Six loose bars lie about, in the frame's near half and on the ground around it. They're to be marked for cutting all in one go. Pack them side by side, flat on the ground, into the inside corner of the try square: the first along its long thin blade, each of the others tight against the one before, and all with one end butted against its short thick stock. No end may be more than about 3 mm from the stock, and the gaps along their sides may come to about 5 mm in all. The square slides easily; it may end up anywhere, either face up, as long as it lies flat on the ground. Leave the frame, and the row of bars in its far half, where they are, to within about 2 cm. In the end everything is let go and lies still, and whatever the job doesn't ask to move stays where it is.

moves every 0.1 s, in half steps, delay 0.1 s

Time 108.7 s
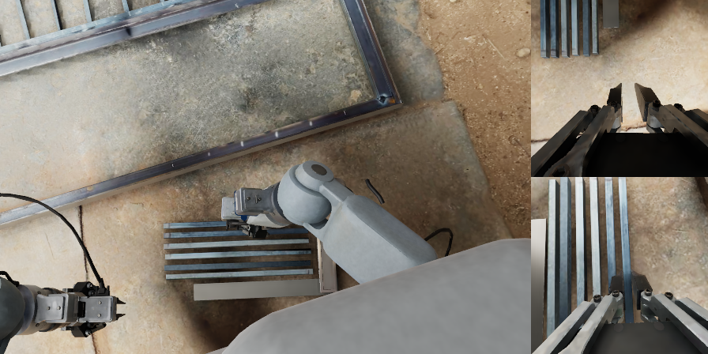C577 R485798293458591497496502600011e581703235 L435781249542591502502501400018e401660175

R504502499500500500505
R505504497
R505504497
R505504497
R505498497
R505492497
R502480502
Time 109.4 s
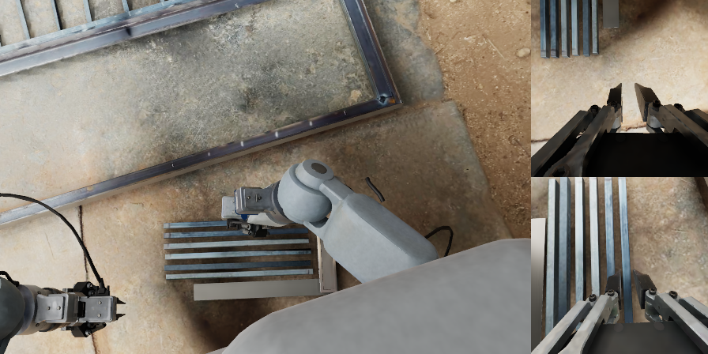C577 R485797294458591497496502600018e581703236 L435781249542591502502501400018e401660175

R501472504e517498513
R502480518502500500482e516498525
R503492534502498500482
R502508528500498500491
R503522516
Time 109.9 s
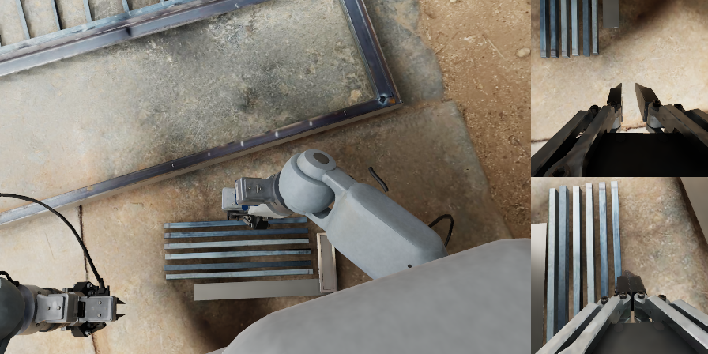C577 R485793297458591497495501600000e583703240 L435781249542591502502501400018e401660175

R505526505
R501522504
R500516502
R500510502
R501504496e512498508
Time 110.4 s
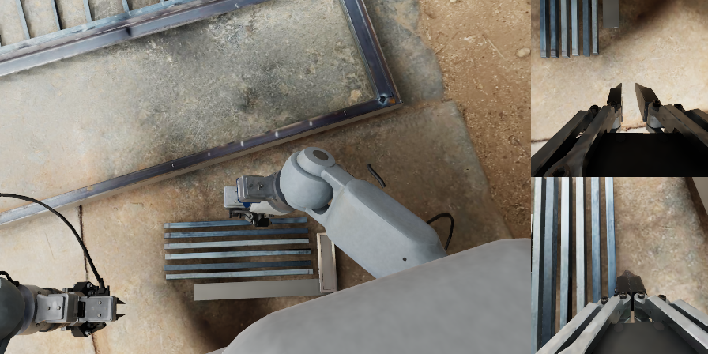C577 R486798298458591496495502600000e582703242 L435781249542591502502501400018e401660175

R500502490e515498505
R504502481
R500500473
R502502463
R501502459
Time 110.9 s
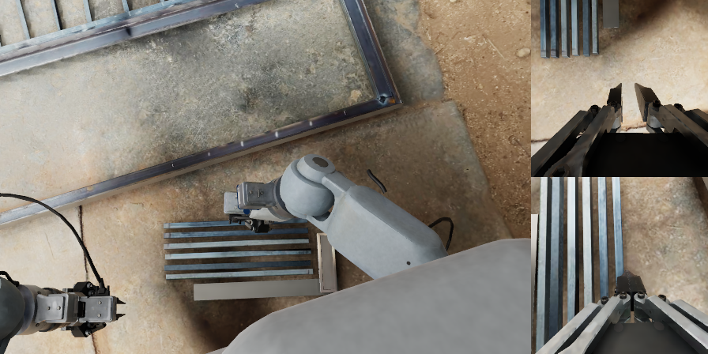C577 R486798295458591497496501600000e584703241 L435781249542591502502501400018e401660175

R503504450
R503504450
R503504448
R503506446
R504506444e518494480
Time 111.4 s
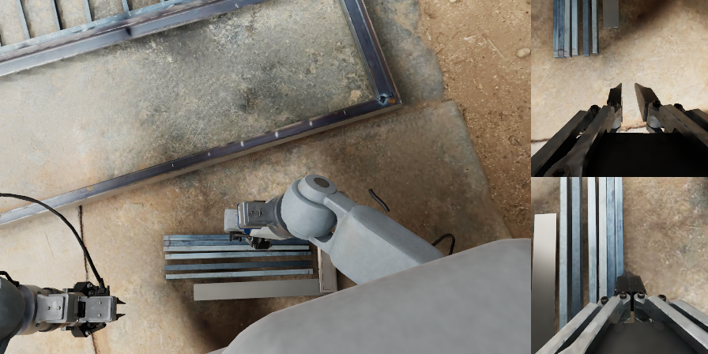C577 R486798289458591498496500600000e586702235 L435781249542591502502501400018e401660175

R504506444e518494480
R504506444
R503506446
R501506451
R502508452
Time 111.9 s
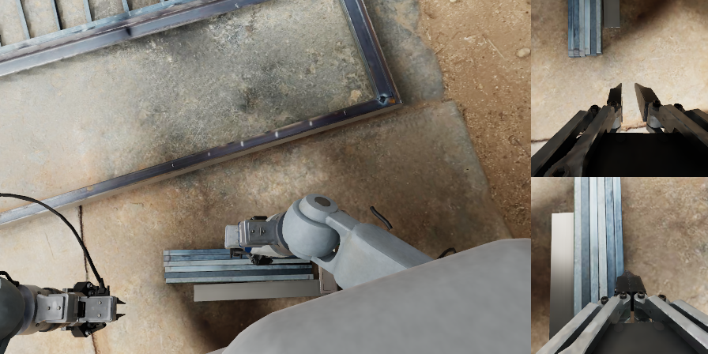C577 R486798281458591499496499600000e589701230 L435781249542591502502501400018e401660175

R503508456
R504508460
R504508462
R503508467
R503508469
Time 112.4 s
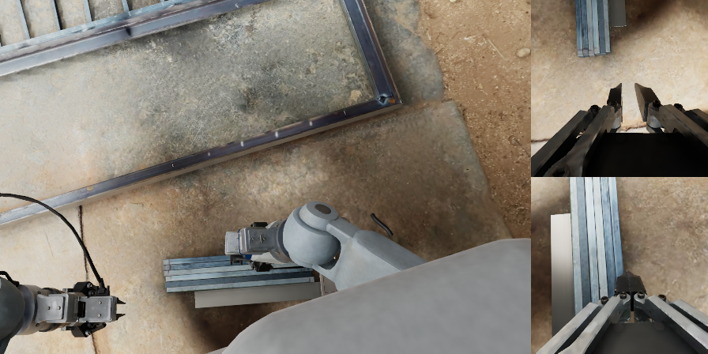C577 R486798279457591499496499600000e590701229 L435781249542591502502501400018e401660175

R502508471
R502508471
R504508471
R504508471
R501508469
R501504487
R501502504
R506468507
R512432510
R545434498
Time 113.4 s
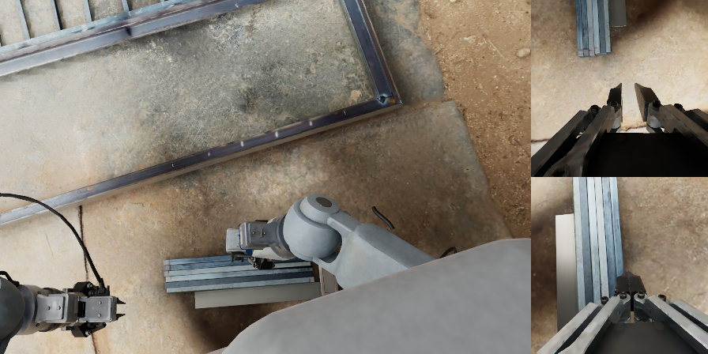C577 R488795279459591496496503600000e592700230 L435781249542591502502501400018e401660175

R582458480
R610486468500498500500
R608492470e570456436
R610498470e561452433
R612500467500500498500
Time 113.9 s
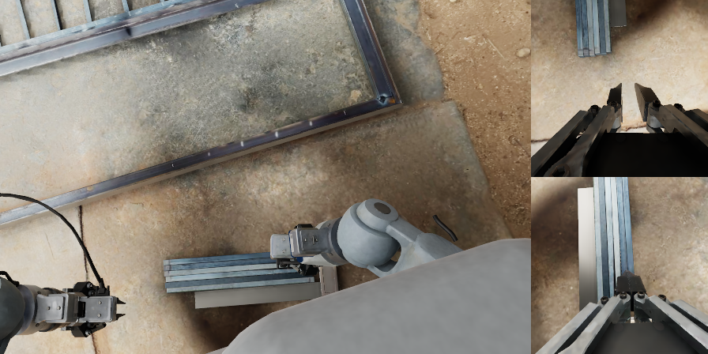C577 R509787274457590496494501600000e609692222 L435781249542591502502501400018e401660175

R614502471
R610500470
R600514472500498498500
R589526475
R556542484
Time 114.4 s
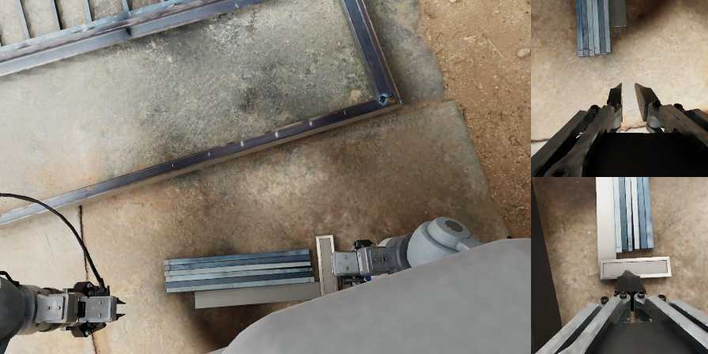C577 R533788268458591496492501600000e624679213 L435781249542591502502501400018e401660175

R532554489
R509544496
R503532497
R496516499
R491506498
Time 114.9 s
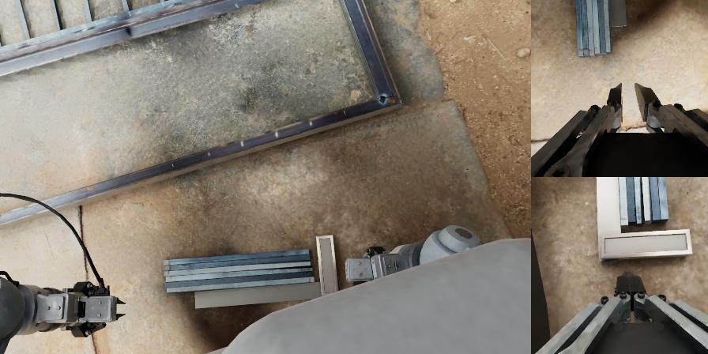C577 R541798266459591496493501600000e624679213 L435781249542591502502501400018e401660175

R481500498
R477500497
R471498498
R469498499
R465496499
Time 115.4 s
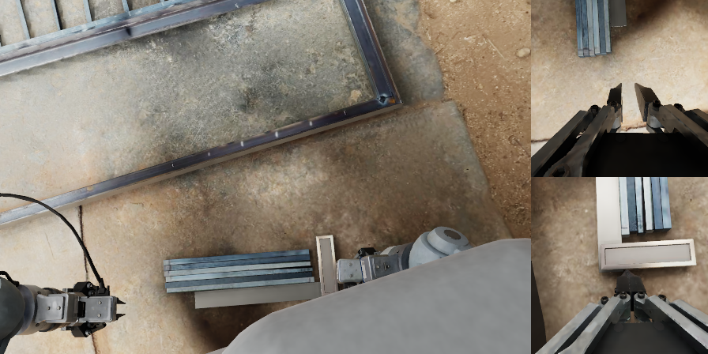C577 R537799265459591496493501600000e622681213 L435781249542591502502501400018e401660175

R463496498
R465494497
R467494497
R467494497
R462492496
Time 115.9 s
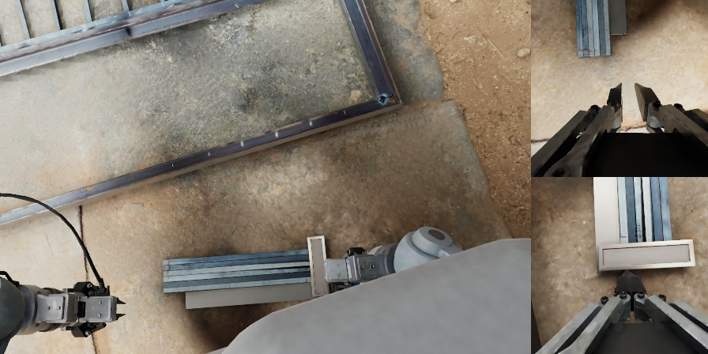C577 R532799266461592496493501600000e619683214 L435781249542591502502501400018e401660175

R469492497
R475494497
R479494496
R481494496
R495492497
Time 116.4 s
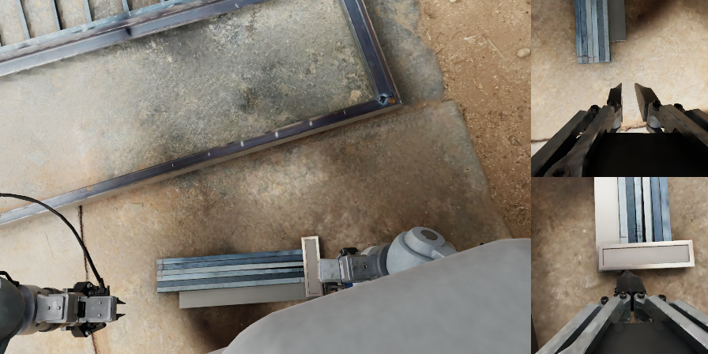C577 R529799266460592496493501600000e618684214 L435781249542591502502501400018e401660175

R510490498
R516466500
R523446503
R515434503
R508434500
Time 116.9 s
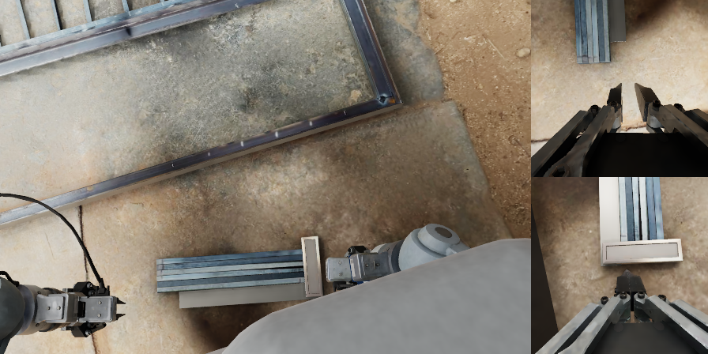C577 R532791266459591495493502600000e622681213 L435781249542591502502501400018e401660175

R504442499500500502536
R504452501500500502536
R504466499500500500528
R502476500500498500509
R502488500e495498487
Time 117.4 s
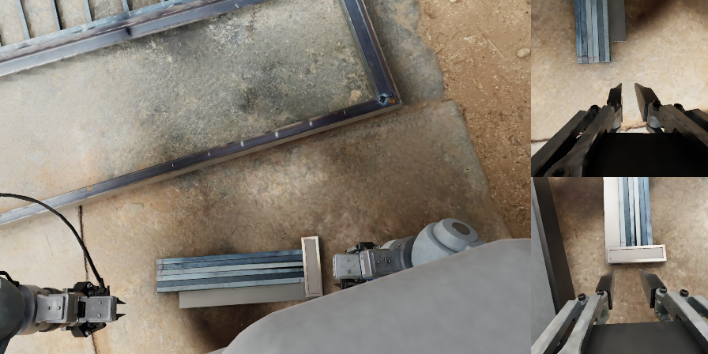C577 R533779266458591495492501600035e627676212 L435781249542591502502501400018e401660175

R502496500e491500486
hold
hold
hold
hold
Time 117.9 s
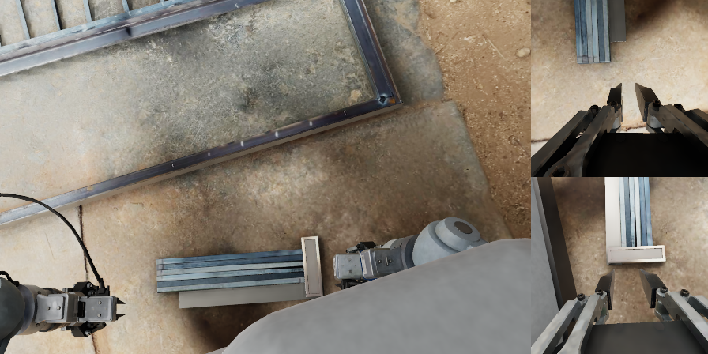C577 R533779266458591495492502600035e626676210 L435781249542591502502501400018e401660175

hold
hold
hold
hold
hold
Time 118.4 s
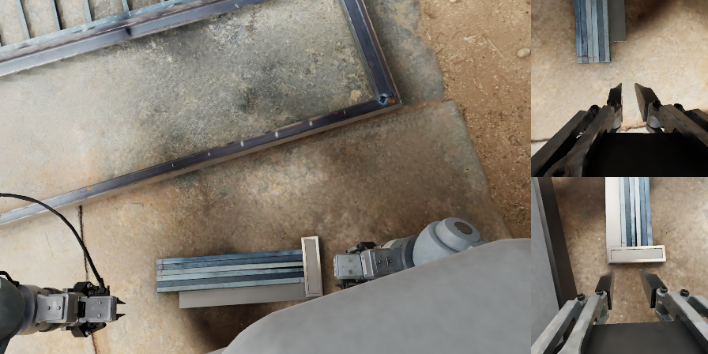C577 R533778266458591495492502600035e626676210 L435781249542591502502501400018e401660175

hold
hold
hold
hold
hold
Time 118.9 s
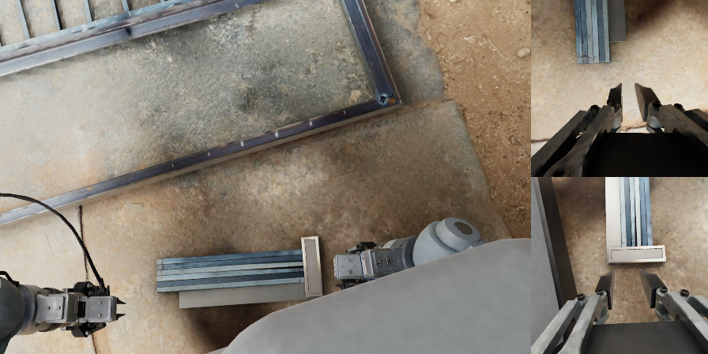C577 R533778266458591495492502600035e626676210 L435781249542591502502501400018e401660175

done
